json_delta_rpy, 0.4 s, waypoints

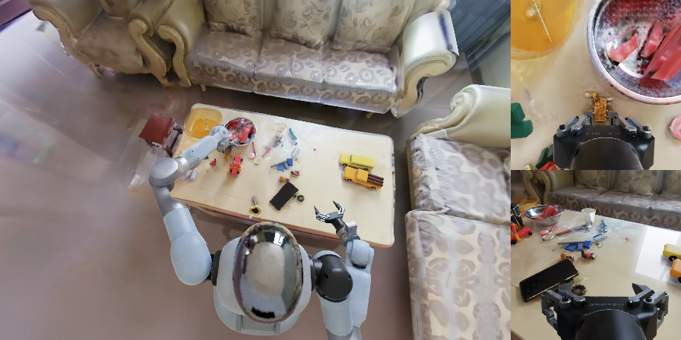R 303 -313 145, 79 25 -56, 30 -95 -1, 103. L 636 240 26, 18 2 -98, 12 -99 1, 28. Camera 44 23 1186, 38 2 -92, 5 -100 0

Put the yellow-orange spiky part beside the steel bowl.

{"left": {"position": {"x": 4.4, "y": 1.1, "z": -5.6}, "rotation": {"roll": 0.2, "pitch": -0.3, "yaw": 0.0}, "grip": 0.16}}
